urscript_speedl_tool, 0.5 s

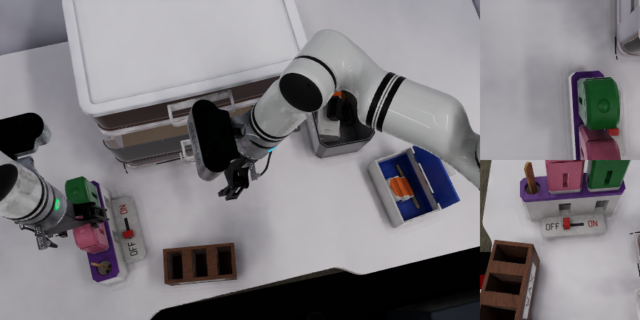R -29 812 211, -34 94 -9, -24 0 97, 57. L -249 785 121, 0 100 -1, 96 0 28, 45. Camera 978, 0 96 28, 100 0 0

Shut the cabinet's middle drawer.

speedl(in_tool([0.000, 0.044, 0.000, 0.00, 0.00, 0.00]), a=5) # right
rq_move(19) # right
speedl(in_tool([0.000, 0.000, 0.000, 0.00, 0.00, 0.00]), a=5) # left
rq_move(67) # left
